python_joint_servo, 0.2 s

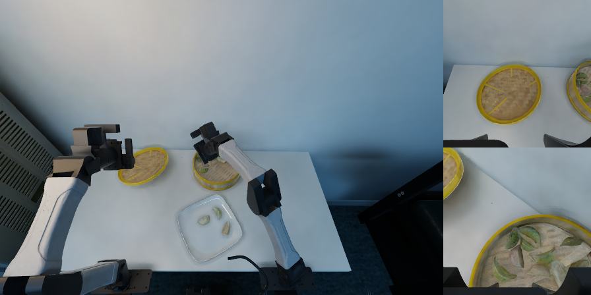R joints 32 138 130 -48 -2 -5, 480 1 117, 45 33 -83, 61 -79 2, 44. L joints 1 75 83 -50 0 0, 337 303 299, 75 1 -67, 2 -100 1, 74. Camera -78 -30 893, 63 -4 -77, -2 -100 3
right.servo_j([0.554, 2.412, 2.276, -0.846, -0.043, -0.090])
right.gripper.move(0.044)
left.servo_j([0.016, 1.308, 1.453, -0.877, 0.009, -0.007])
left.gripper.move(0.074)

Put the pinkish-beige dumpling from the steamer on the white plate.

right.servo_j([0.558, 2.416, 2.282, -0.843, -0.037, -0.090])
